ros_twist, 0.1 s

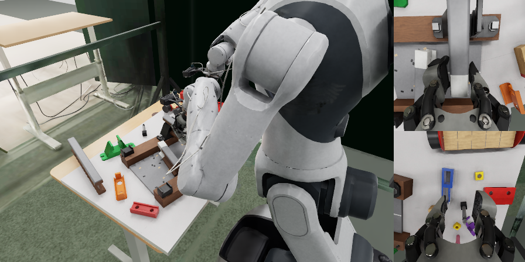R 438 -229 113, 35 1 -94, 3 -100 -1, 46. L 375 33 108, 47 -13 -87, -27 -96 0, 30. Camera -114 660 698, 44 -67 -60, -83 -55 0

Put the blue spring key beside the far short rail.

right_twist: {linear: {x: 0.032, y: 0.045, z: -0.085}, angular: {x: 0.01, y: 0.19, z: -0.26}}
right_gripper: {position: 0.047}
left_twist: {linear: {x: 0.000, y: 0.000, z: 0.000}, angular: {x: 0.00, y: 0.00, z: 0.00}}
left_gripper: {position: 0.000}
